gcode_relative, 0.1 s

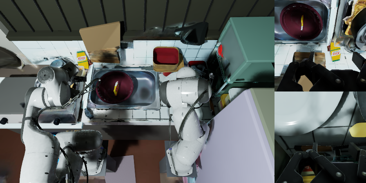R 406 -505 172, -2 -50 -87, 100 -7 1, 75. L 348 359 512, 49 2 -87, 1 100 2, 89. Camera -194 -25 1369, 48 2 -88, 1 -100 -1

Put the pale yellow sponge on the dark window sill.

T1 G91 G1 X15.0 Y3.1 Z2.0 A2.4 B-1.8 C-0.5 S69.6
